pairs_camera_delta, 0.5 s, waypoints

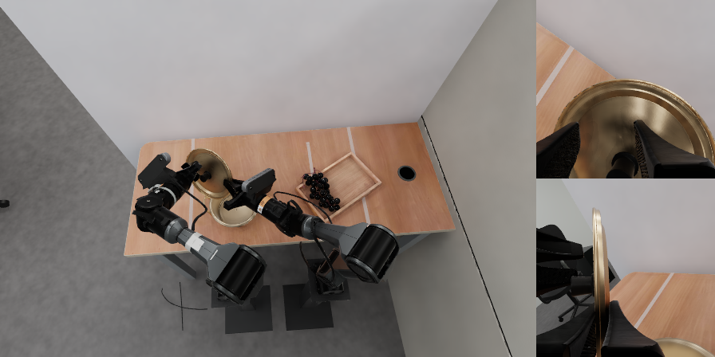R -115 12 887, -78 -45 44, 61 -37 70, 6. L -222 -24 879, 20 -46 87, 71 -55 -45, 45. Camera 995, -2 -46 -89

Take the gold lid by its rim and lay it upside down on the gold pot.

R: position x=+43 y=+39 z=-2 rotation rx=+18.0 ry=+12.6 rz=-12.5 grip=-6 | L: position x=-14 y=-3 z=+27 rotation rx=-3.4 ry=-6.1 rz=+22.4 grip=-45
